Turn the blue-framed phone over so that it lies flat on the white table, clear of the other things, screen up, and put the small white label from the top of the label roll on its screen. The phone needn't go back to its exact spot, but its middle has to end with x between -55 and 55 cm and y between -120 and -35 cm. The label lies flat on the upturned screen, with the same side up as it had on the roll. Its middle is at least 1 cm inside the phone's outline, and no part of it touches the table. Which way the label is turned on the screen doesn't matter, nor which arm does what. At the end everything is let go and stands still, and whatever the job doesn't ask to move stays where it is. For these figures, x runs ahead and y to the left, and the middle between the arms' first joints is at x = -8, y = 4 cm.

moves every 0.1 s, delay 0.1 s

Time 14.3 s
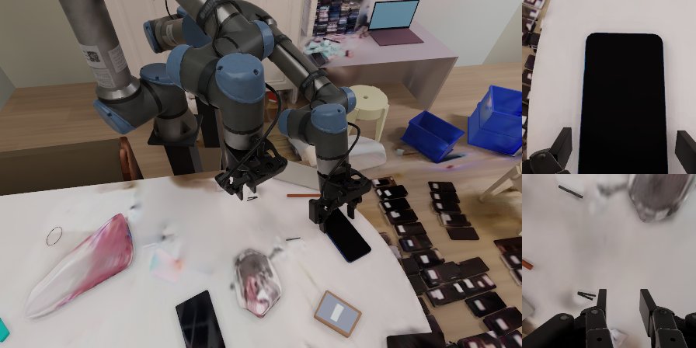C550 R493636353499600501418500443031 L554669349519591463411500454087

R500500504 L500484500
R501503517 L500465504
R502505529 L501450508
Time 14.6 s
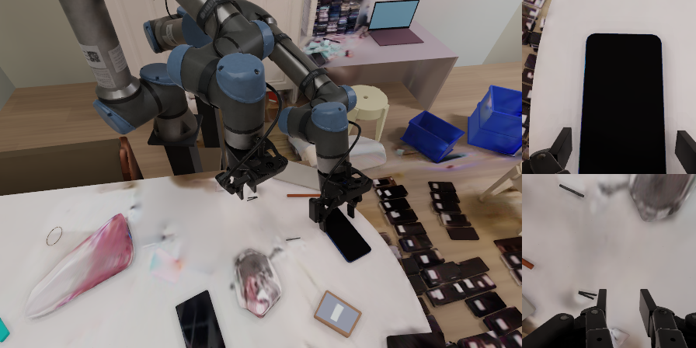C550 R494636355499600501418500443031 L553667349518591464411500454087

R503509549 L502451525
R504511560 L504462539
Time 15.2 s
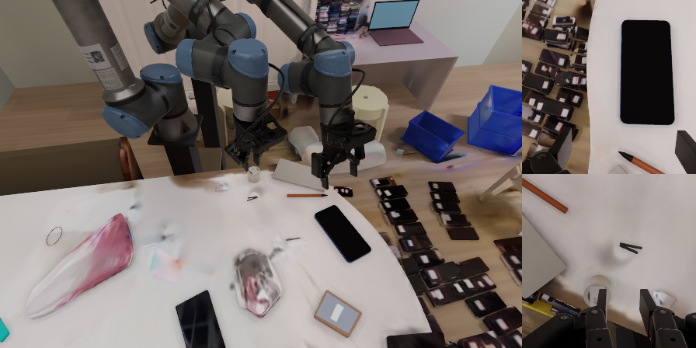C550 R496644385499600501418500443031 L554647372518591464411500454087

R501522524 L506468574
R500511513 L505468573
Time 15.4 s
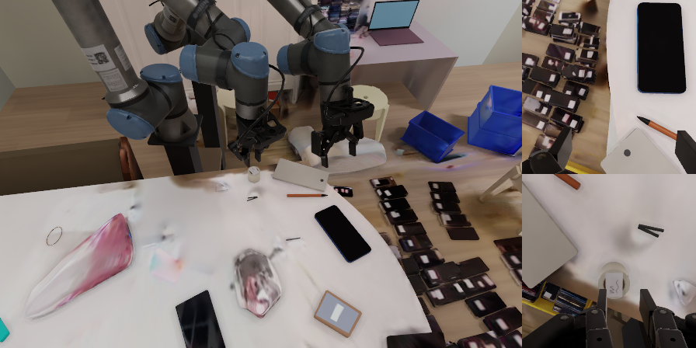C550 R496649392499600500418500443031 L555642386518591464411500454087

R499502502 L505468574
R500501501 L505469574
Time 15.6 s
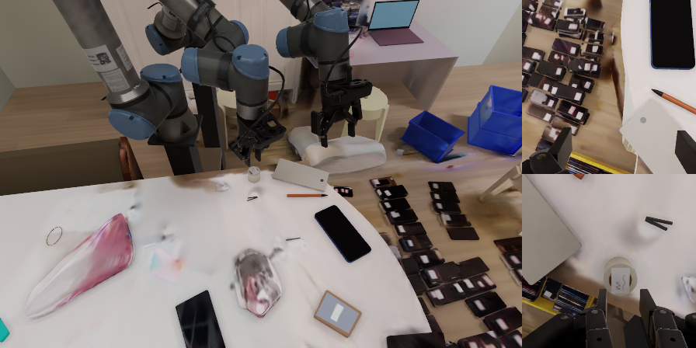C550 R496651394499600501418500443031 L556636399518591464411500454087

L505472568
L504474561
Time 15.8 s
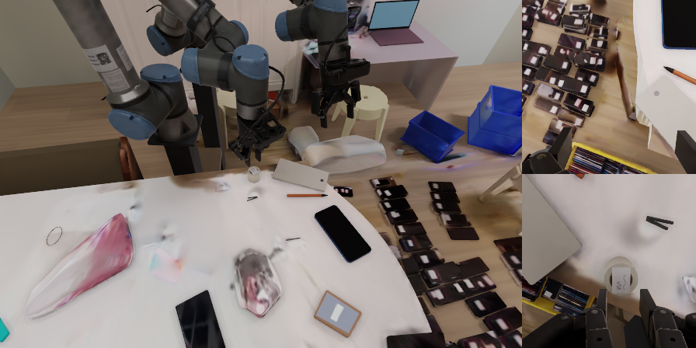C550 R496651394499600500418500443031 L557631413519591464411500454087

L503482543
L502487529
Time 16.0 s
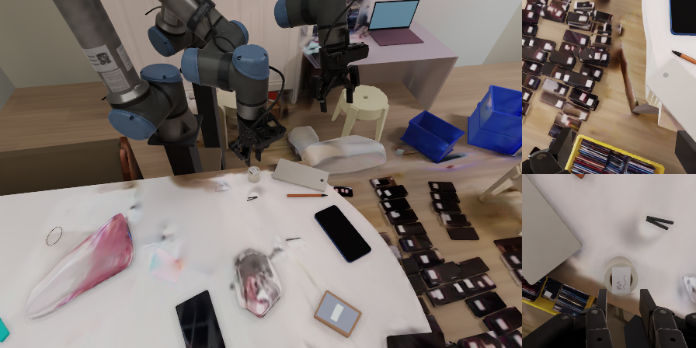C550 R496651394499600500418500443031 L558627423519591463411500454087

L500494512
L500496505
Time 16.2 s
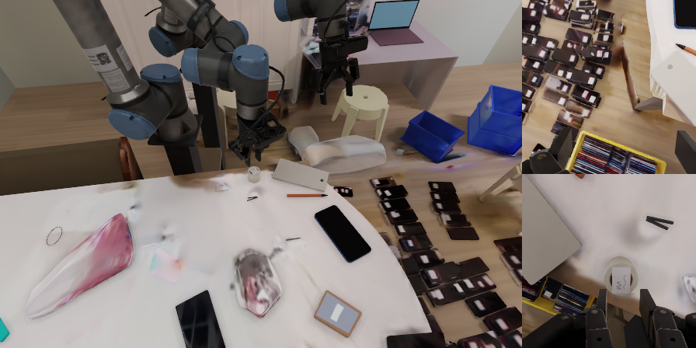C550 R496651394499600500418500443031 L558625428519591463411500454087

L500498500
hold
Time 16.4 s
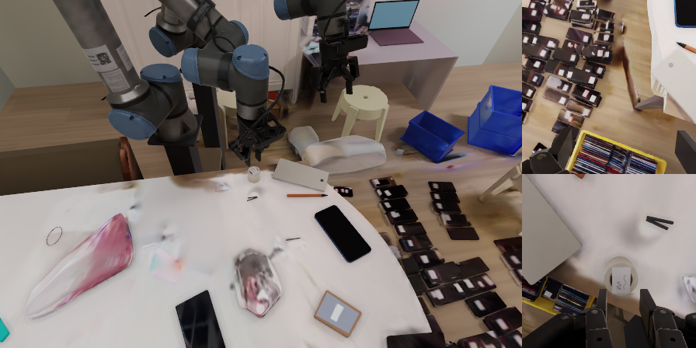C550 R496651394499600501418500443031 L558625428519591463411500454087

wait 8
R500504499
R501508499
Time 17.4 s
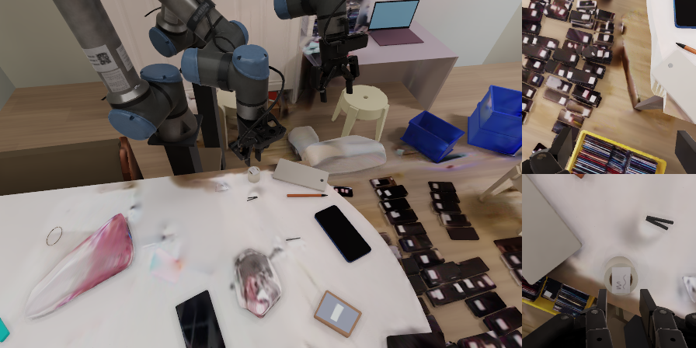C550 R496651394499600501418500443031 L558625428519591463411500454087

R502515497499500499500
R503519497
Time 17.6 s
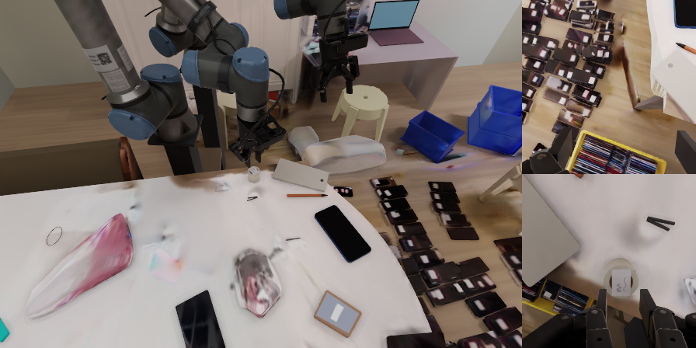C550 R496653393500600500418500443031 L558625428519591463411500454087

R502516497
R501511498
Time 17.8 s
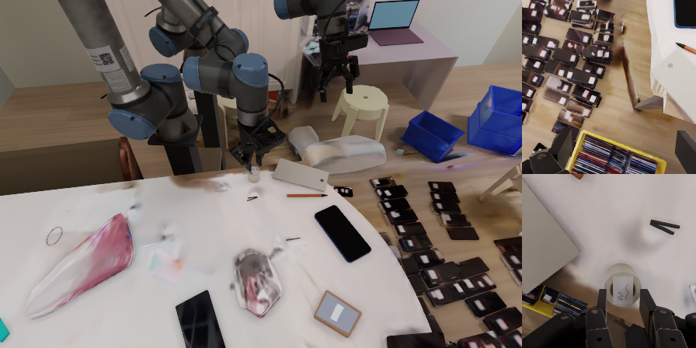C550 R497656393500600500418500443031 L558625428519591463411500454087

R500506498
R500506499
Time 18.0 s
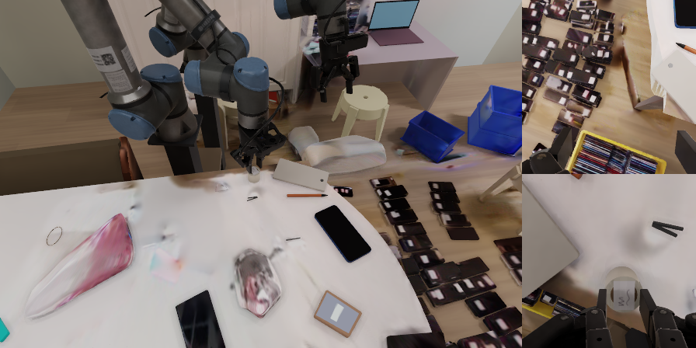C550 R497658393500600500418500443031 L558625428519591463411500454087

R500504499
R500503500
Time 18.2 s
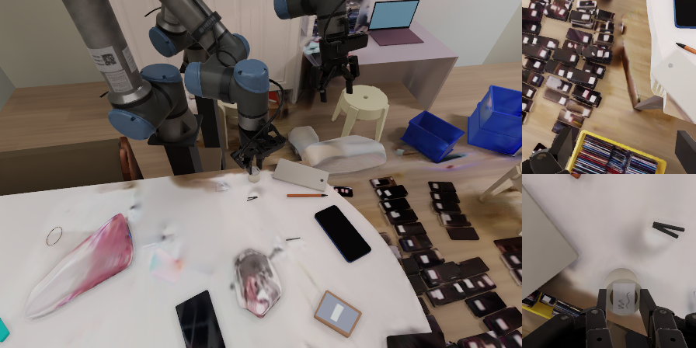C550 R497659393500600500418500443031 L558625428519591463411500454087

hold
hold
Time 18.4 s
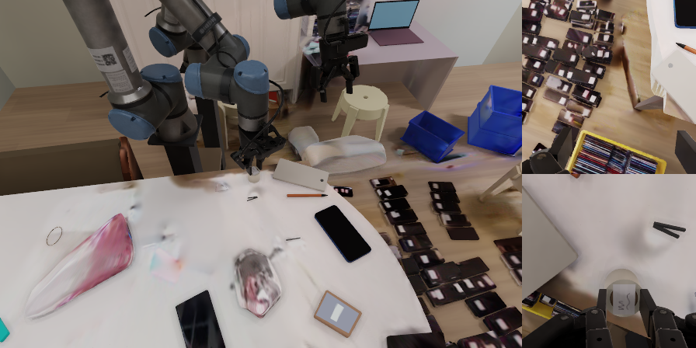C550 R497659393500600500418500443031 L558625428519591463411500454087

hold
hold
R500500500500500500469
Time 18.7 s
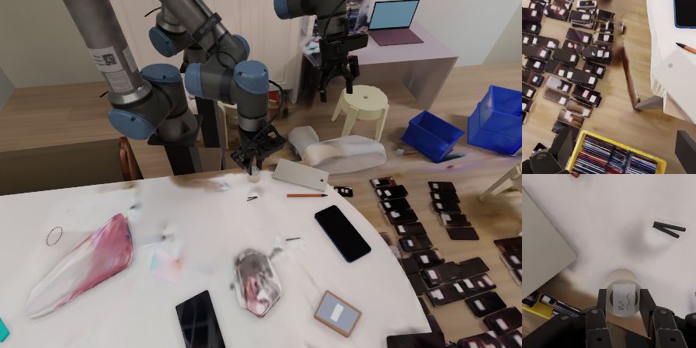C550 R497659393500600500418500443031 L558625428519591463411500454087

R500500500500500500469
R500500500500500500471
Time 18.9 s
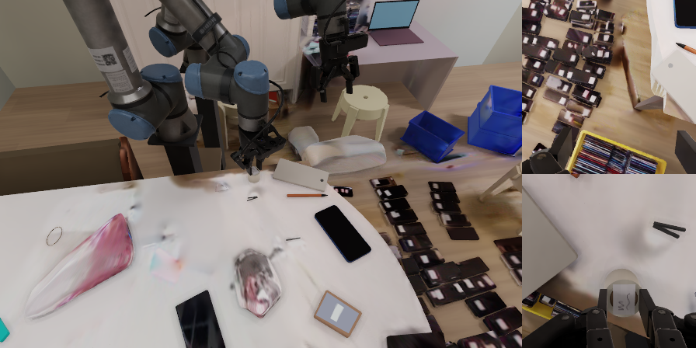C550 R497660393500600500418500443024 L558625428519591463411500454087

R500500500500500500481
R500500500500500500481
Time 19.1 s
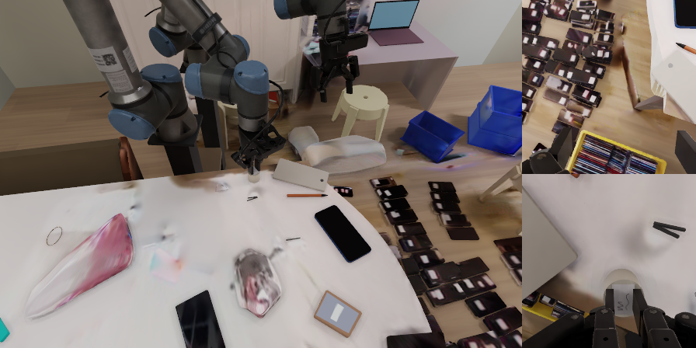C550 R497660393500600500418500443018 L558625428519591463411500454087

R500500500500500500481
R500494500
R500487499
R508477494
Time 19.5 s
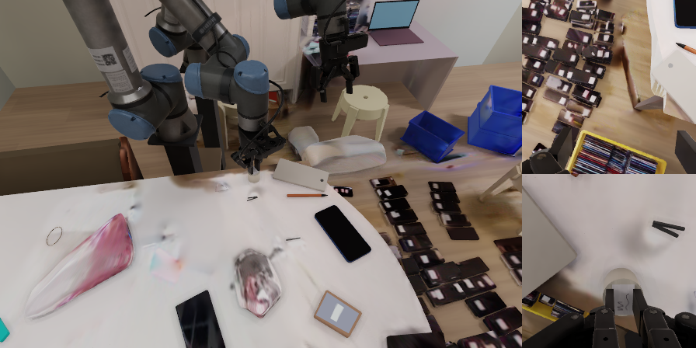C550 R497659393500600500418500443018 L558625428519591463411500454087

R515473489
R529481478
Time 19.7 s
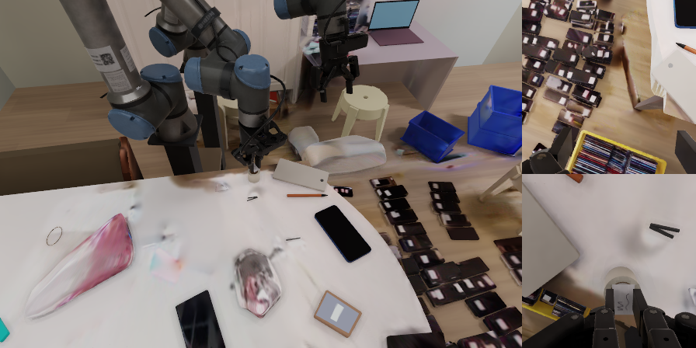C550 R498655392500600500418500443018 L558625428519591463411500454087

R537491470
R545499462
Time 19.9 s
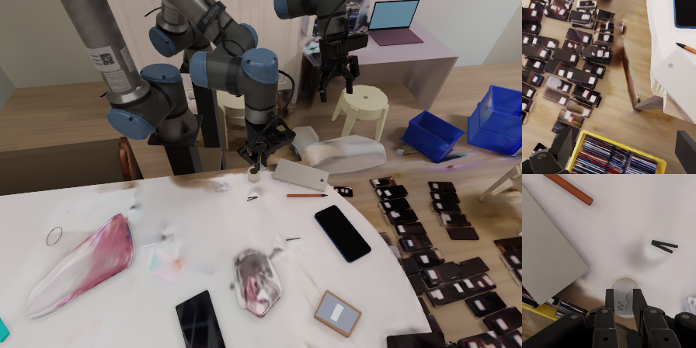C550 R504651387500600500418500443018 L558625428519591463411500454087

R548499461
R550500460
